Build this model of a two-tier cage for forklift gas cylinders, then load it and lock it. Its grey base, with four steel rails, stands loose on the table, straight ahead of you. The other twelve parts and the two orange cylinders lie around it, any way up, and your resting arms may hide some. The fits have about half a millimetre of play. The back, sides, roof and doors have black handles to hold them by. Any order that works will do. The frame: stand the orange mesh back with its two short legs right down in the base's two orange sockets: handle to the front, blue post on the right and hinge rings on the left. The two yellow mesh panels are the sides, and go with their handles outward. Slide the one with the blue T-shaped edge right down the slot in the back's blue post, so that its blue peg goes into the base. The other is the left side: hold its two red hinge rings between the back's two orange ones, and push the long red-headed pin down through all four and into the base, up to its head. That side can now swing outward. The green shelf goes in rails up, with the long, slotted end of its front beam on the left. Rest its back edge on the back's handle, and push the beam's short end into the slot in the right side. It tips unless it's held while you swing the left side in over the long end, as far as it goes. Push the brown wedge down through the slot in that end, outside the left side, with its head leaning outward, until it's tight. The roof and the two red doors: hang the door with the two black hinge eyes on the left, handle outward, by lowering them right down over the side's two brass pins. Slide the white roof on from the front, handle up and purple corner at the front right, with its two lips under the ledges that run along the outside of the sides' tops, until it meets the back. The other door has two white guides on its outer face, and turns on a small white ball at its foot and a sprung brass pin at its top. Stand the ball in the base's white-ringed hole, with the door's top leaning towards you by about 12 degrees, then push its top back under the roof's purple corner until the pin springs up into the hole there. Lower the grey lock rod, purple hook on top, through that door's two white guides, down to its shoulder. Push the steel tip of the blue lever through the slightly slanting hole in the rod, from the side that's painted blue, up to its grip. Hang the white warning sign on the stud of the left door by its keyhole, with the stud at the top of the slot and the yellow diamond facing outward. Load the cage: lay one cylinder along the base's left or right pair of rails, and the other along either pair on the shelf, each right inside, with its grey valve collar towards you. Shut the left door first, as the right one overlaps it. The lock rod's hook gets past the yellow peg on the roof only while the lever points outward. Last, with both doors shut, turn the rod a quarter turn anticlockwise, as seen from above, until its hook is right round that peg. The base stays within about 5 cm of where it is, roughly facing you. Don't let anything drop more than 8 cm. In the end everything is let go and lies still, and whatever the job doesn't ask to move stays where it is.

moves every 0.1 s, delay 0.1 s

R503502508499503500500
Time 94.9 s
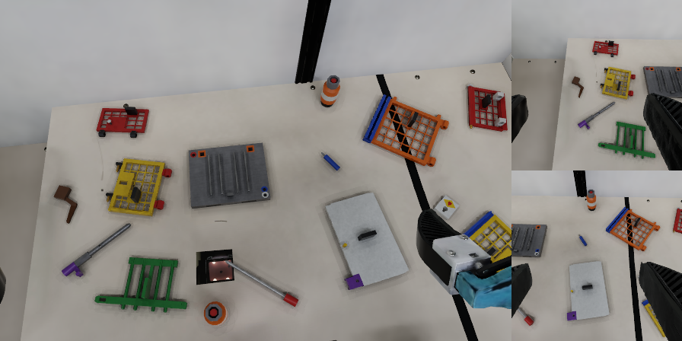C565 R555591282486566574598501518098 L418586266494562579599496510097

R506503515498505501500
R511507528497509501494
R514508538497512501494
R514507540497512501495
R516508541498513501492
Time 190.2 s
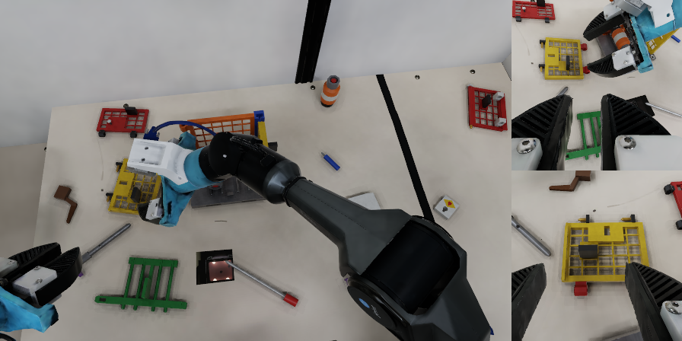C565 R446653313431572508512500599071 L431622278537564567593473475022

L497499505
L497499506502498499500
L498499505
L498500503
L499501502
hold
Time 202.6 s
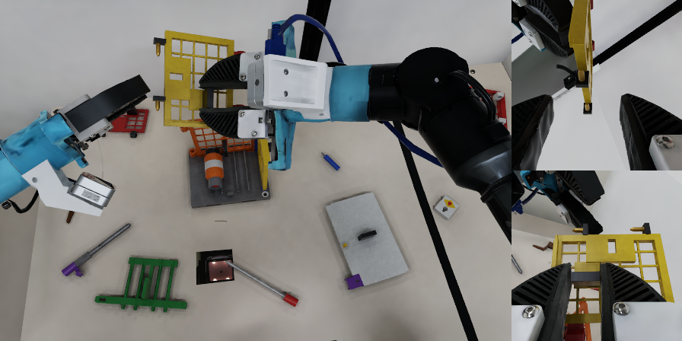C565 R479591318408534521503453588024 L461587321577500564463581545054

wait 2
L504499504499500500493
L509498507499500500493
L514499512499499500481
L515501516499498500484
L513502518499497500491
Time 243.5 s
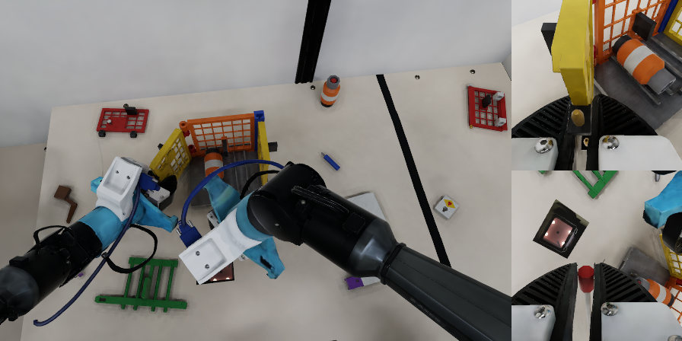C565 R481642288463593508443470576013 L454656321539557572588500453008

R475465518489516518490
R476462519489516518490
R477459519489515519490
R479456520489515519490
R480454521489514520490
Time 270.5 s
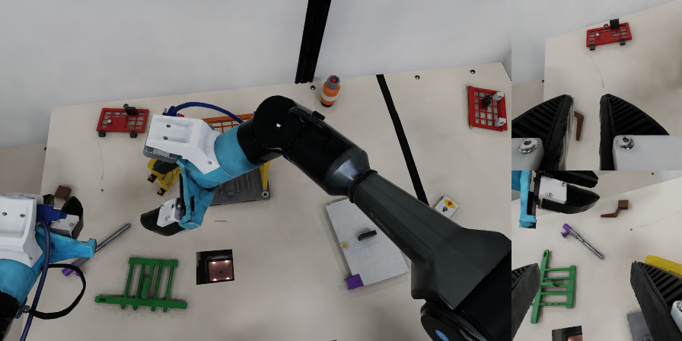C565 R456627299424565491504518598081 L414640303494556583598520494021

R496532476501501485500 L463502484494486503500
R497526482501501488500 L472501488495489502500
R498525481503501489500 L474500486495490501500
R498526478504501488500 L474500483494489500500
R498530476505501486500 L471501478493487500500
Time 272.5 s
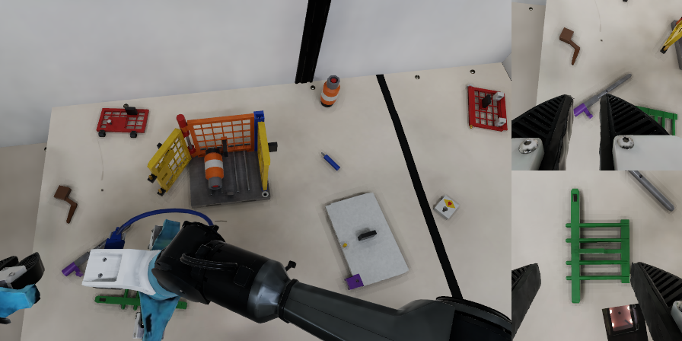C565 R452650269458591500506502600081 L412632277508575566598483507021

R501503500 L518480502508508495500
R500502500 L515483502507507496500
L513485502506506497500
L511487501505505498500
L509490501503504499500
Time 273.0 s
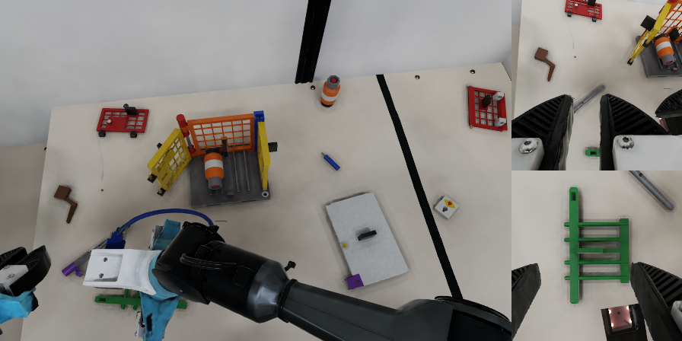C565 R453651269459591500506502600081 L418625278519566572597476496021

L507491501503504499500
L507492501503503499500
L508491500503504499500
L507491500503503498500
L506493500502503499500
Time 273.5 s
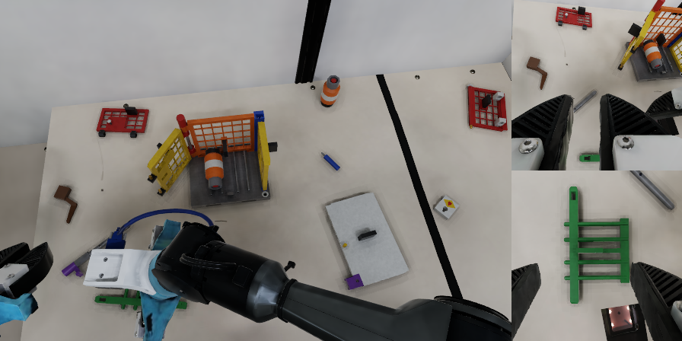C565 R453651269459591500506502600081 L420622279523563574597476491021

L504496500
L502497500
L502498499
L502498499
L502498499
L501498500
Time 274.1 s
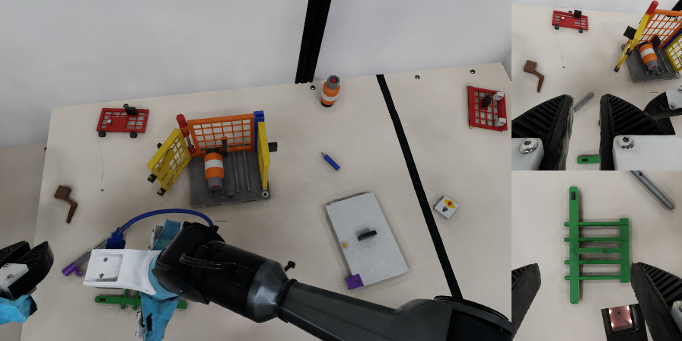C565 R453651269459591500506502600081 L421621279524562575596475490021

hold
hold
hold
hold
hold
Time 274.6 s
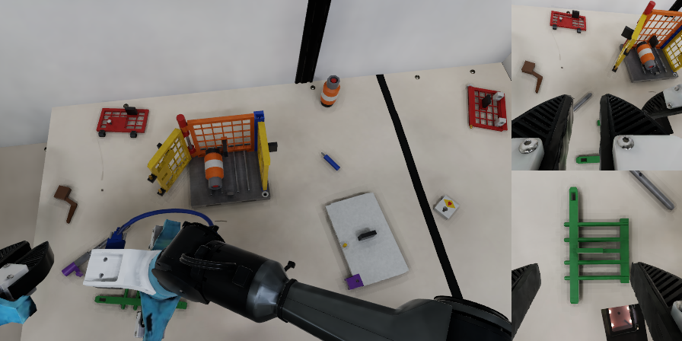C565 R452651269459591500506502600081 L421620279525562575596475489021

R499505500500500500494
R497510500500500500494
R493518501500500500478
R490523502500500501481
R492518502500500501489
R492517500500500501490
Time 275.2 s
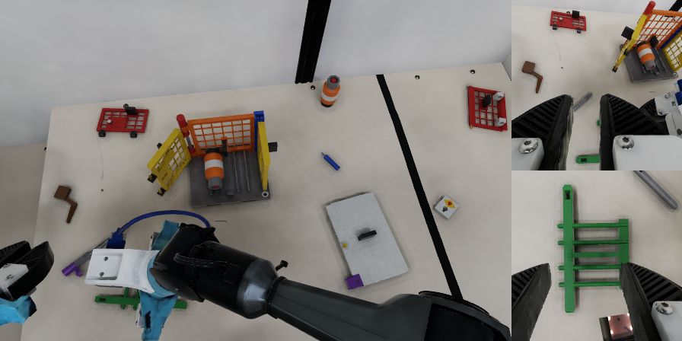C565 R451656270459591501507502600062 L421620279525562575596475489021

R492515499500500501490
R492515499500500501494
R494511498
R494509498
R494508498
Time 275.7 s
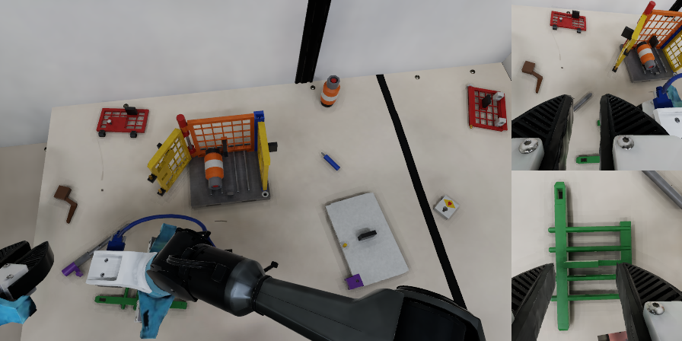C565 R449662271459591501507502600054 L421620279525562575596475489021

R494508498
R494508498
R494505498
R494504498
R494504498
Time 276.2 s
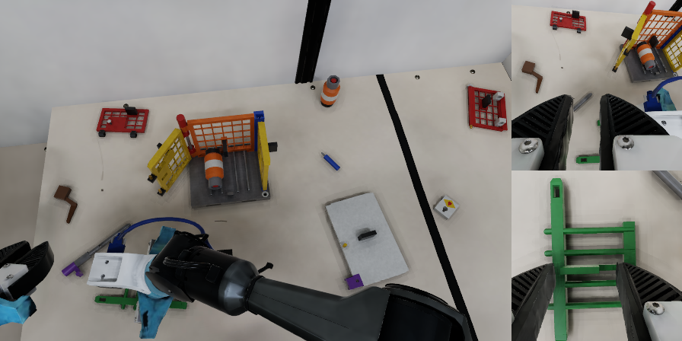C565 R448665271460592501508502600054 L421620279525562575596475489021

R495502498
R495500498
R496499499
R496499499
R496498499
R496498499
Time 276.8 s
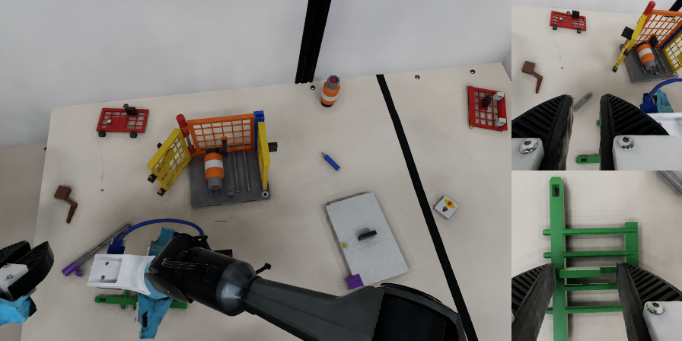C565 R447666270460592501508502600054 L421620279525562575596475489021

R497498499
R498499499
hold
hold
hold
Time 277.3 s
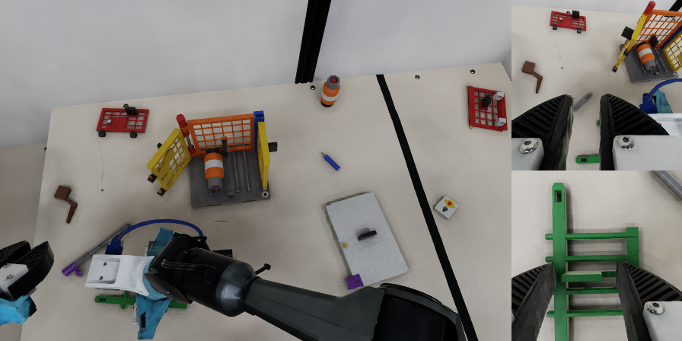C565 R446666270459591501507502600054 L421620279525562575596475489021

hold
R500500500500500500460
R500500500500500500460
R500500500500500500460
R500500500500500500467
R500500500500500500467
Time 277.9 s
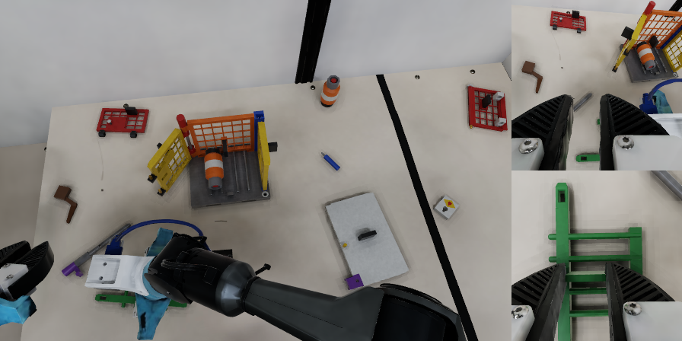C565 R446666270458591501507502600034 L421620279525562575596475489021

R500500500500500500466
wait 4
R501494500
R502489500
R506483505500498499490
R510478511500496499490
R517483519501491498490
R522491525501490498490
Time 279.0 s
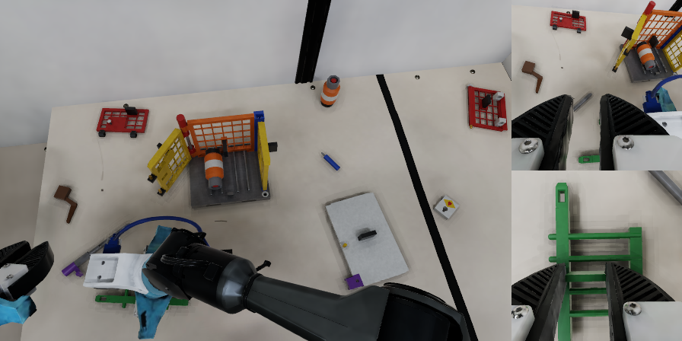C565 R447663271460592499503502600034 L421620279525562575596475489021

R521497521500491498490
R518499517500491499490
R515499513499492500490
R514500511499492500490
R513501509499494499490
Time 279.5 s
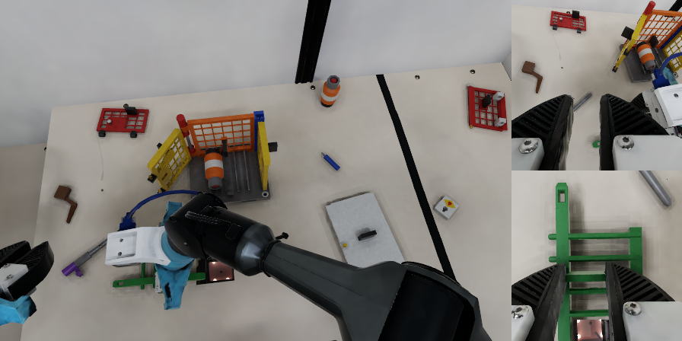C565 R454662279461592495490502600034 L421620279525562575596475489021

R512502506499495499490
R510502504499496499490
R510502504499496499490
R511503504498497499490
R512504504498497499490
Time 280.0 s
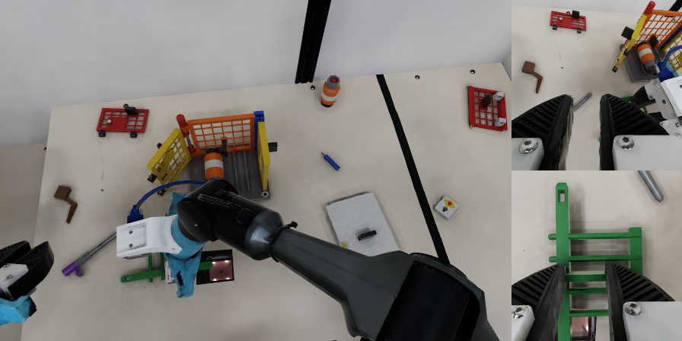C565 R456662282460591493483500599034 L421620279525562575596475489021

R510504503498497499490
R508504500498498498490
R507503498497499498490
R506503497497500498490
R505502498
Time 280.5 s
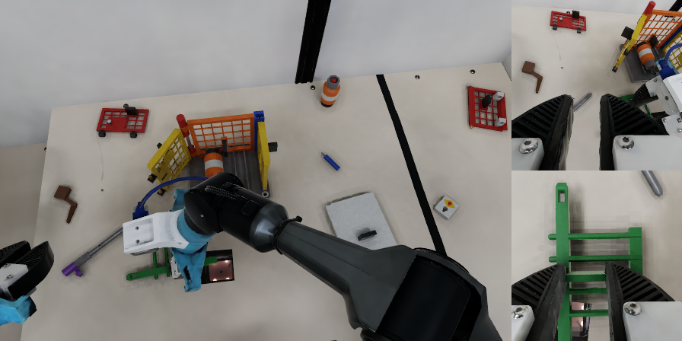C565 R458663284460591491480501598034 L421620279525562575596475489021

R504501499
R503501499
R502501500
hold
hold
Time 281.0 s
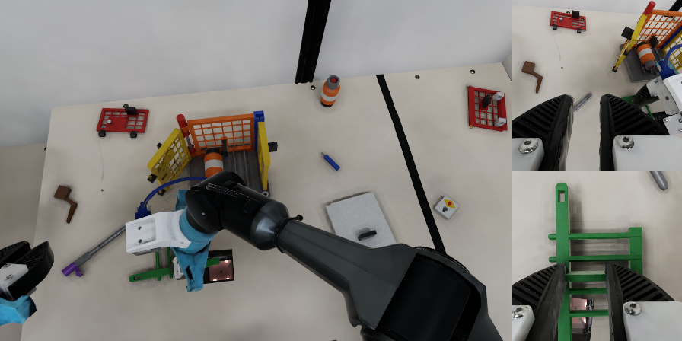C565 R459663283462592490480503598034 L421620279525562575596475489021

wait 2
R499502500
R499504501
R499506501
R499508501
R499505502
R499504502
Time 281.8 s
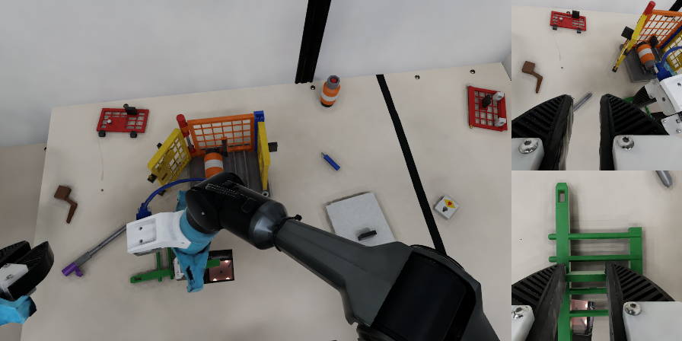C565 R459665283462592489480504598034 L421620279525562575596475489021

R500503501
R500502501
R501503501
R500502501
hold
hold
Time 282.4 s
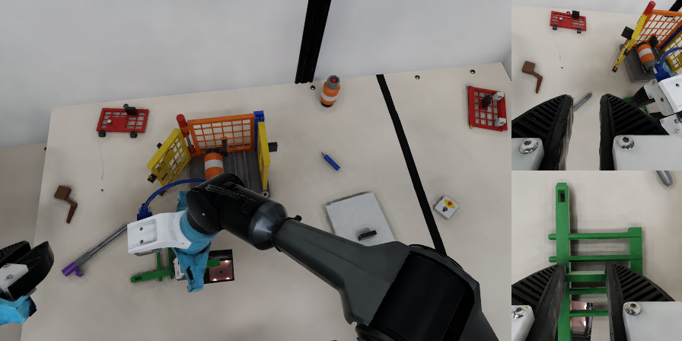C565 R459665283462592489481504598034 L421620279525562575596475489021

hold
hold
R501501500501500500518
R500500500501500500518
R500500500501500500516
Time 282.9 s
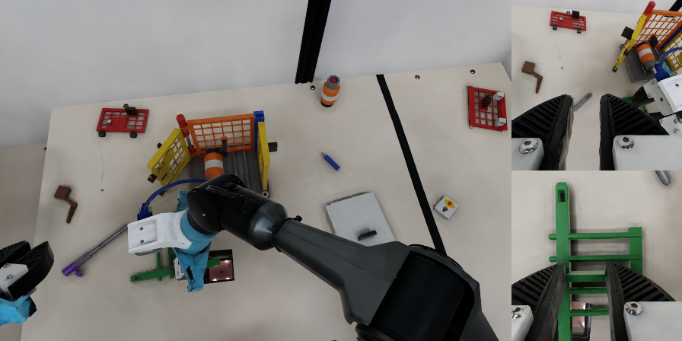C565 R459666284461592490481503598047 L421620279525562575596475489021

hold
hold
hold
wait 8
R503494500
R505488501
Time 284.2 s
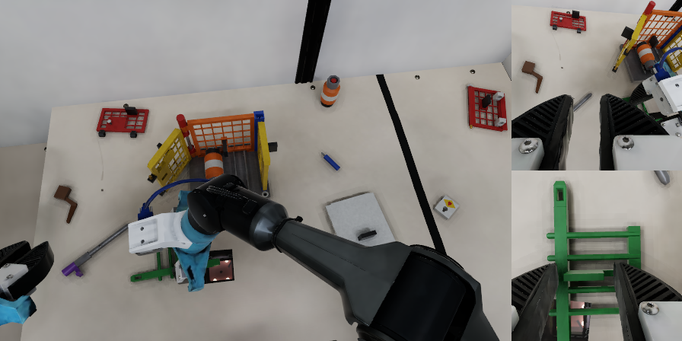C565 R459666284461592490481502598049 L421620279525562575596475489021

R509480499500499499500
R513475497500497498500
R514478491502492495500
R512482485505488493500
R510489480508484491500
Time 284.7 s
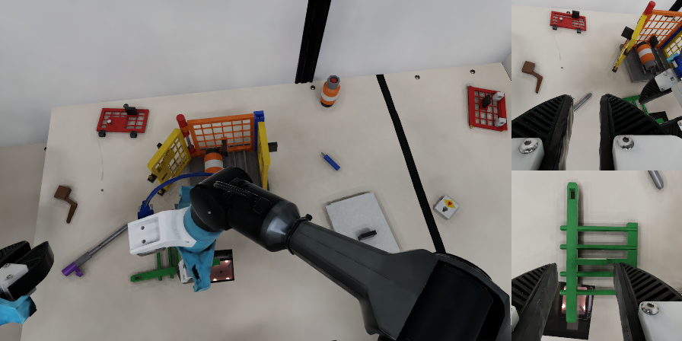C565 R463658283464593491476500597049 L421620279525562575596475489021

R509494477510481489500
R509495478511480489505
R510494481512481488505
R510492484513481488500
R510491486513481488500
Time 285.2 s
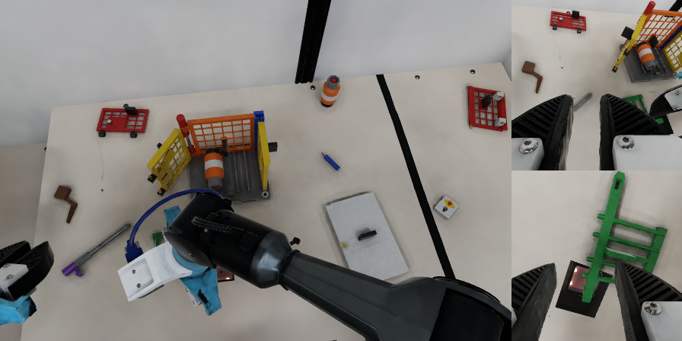C565 R467656275479598498452491587052 L421620279525562575596475489021

R510492490514482489500
R509493493514482489500
R508498498515482489500
R508503502515482488500
R506506505515481489500
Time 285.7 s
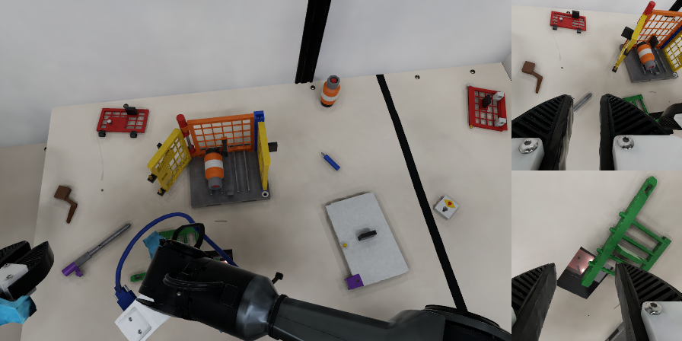C565 R469653271490599514430483569052 L421620279525562575596475489021

R506508506515481488500
R505509506515481488500
R504509506515482488500
R501509506515482488500
R498508505515481489500
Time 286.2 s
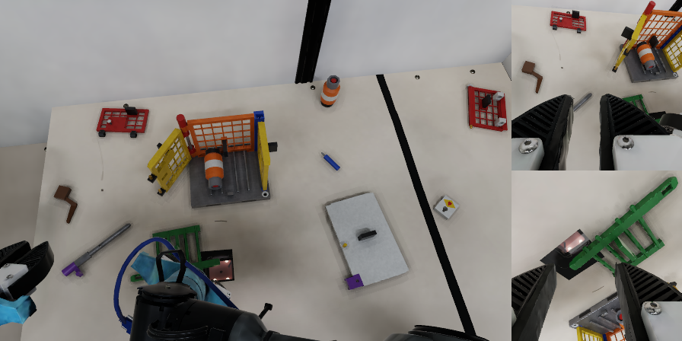C565 R471654273497594533413481545052 L421620279525562575596475489021

R496506505515480489500
R494505504515480489500
R493503503515480489500
R491503502515480489500
R490502501515480490500
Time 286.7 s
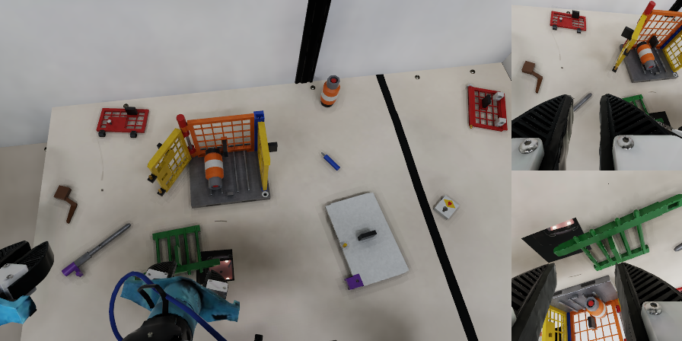C565 R469654275496586551402486516052 L421620279525562575596475489021

R489501501514482490500
R492502500510487493500
R493502500508489494500
R494502500508490494500
R493502499508489493500
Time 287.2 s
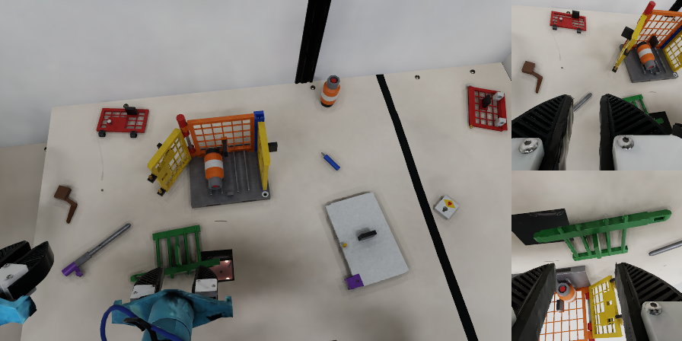C565 R465653275490578562401492493052 L421620279525562575596475489021

R494503499507491494500
R495503499506492494500
R496503499506493495500
R498504499504495495500
R499505499503497496500
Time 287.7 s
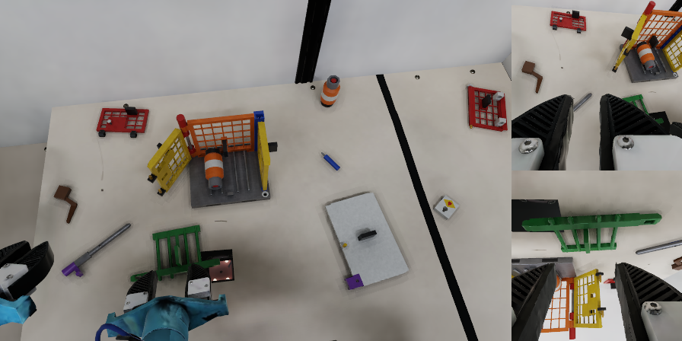C565 R462652274486573567402498481052 L421620279525562575596475489021

R500506500502498497500
R501506500501499497500
R501505501
R501505501
R501504501
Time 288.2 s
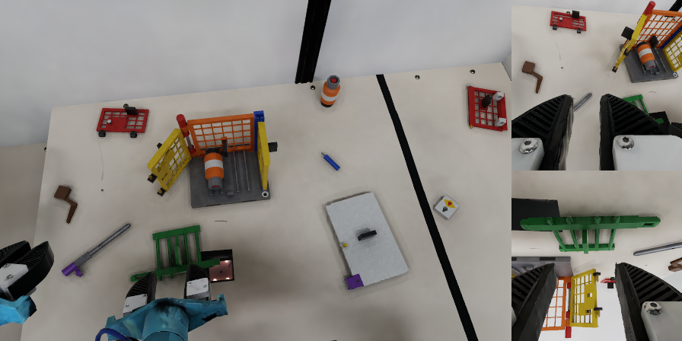C565 R462653274486573567402499480052 L421620279525562575596475489021

R501502501
hold
hold
hold
R501502505501501500496
R501506509
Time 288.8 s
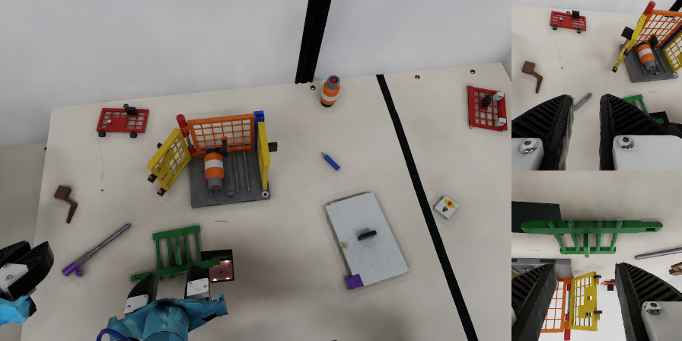C565 R462654274487573567402501479052 L421620279525562575596475489021

R499513514500502501479
R498518517499502501480
R499516514499502501488
R498515513499501501490
R498513512499500502491
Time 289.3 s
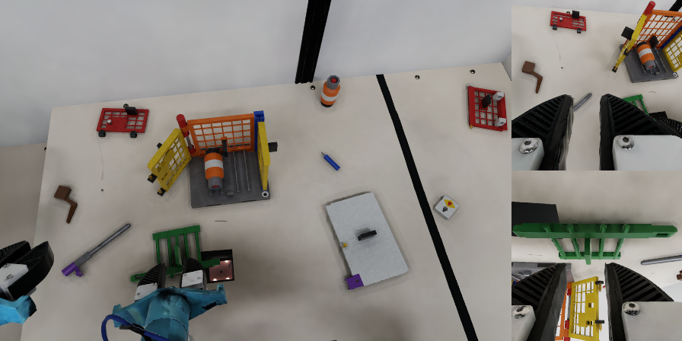C565 R462659279488572568402503481030 L421620279525562575596475489021

R498513512499500502494
R499510509
R499509507
R499509506
R499509506
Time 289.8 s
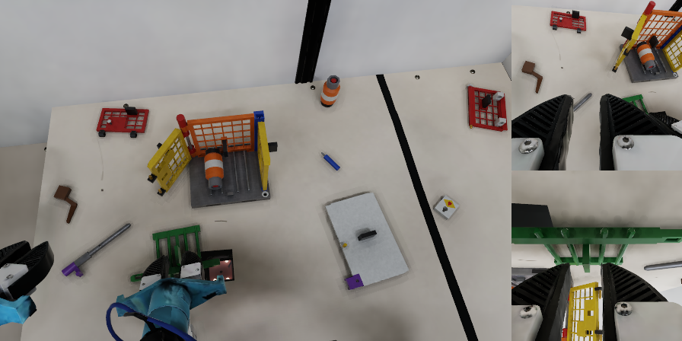C565 R461662282487572568402502480026 L421620279525562575596475489021

R499509507
R499507505
R499506505
R499506505
R499504504
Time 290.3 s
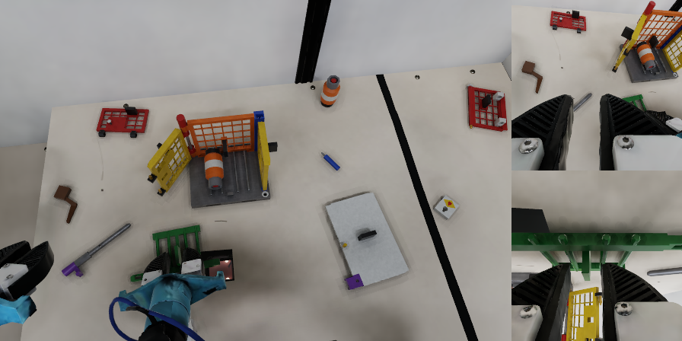C565 R461664284488572568402502480026 L421620279525562575596475489021

R499503502
R499502501
hold
hold
hold
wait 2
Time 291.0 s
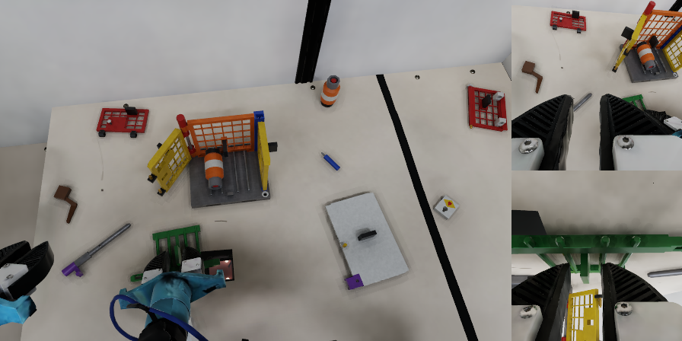C565 R460665285487572568402501480026 L421620279525562575596475489021

hold
R501500500500500500474
R501501500500500500474
R501501500500500500487
R501500500500500500495
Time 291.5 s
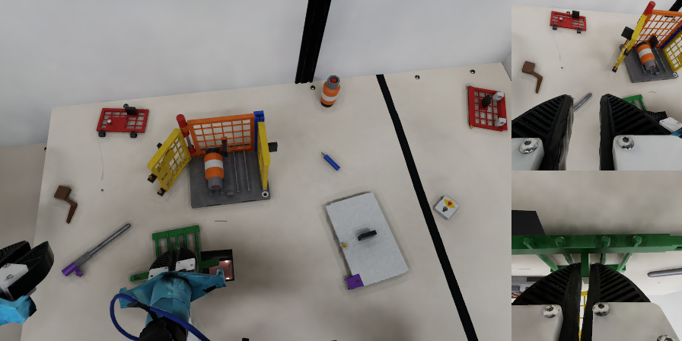C565 R460665285487572568402500480006 L421620279525562575596475489021

R501500500500500500495
R501500500500500500494
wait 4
R501494500 L501500502500499497500
R502487500 L501500505499497494500
R505475507500501500494 L502500510497495489500
R508463514 L501499515495492485500
R507467514 L500499513496493488500
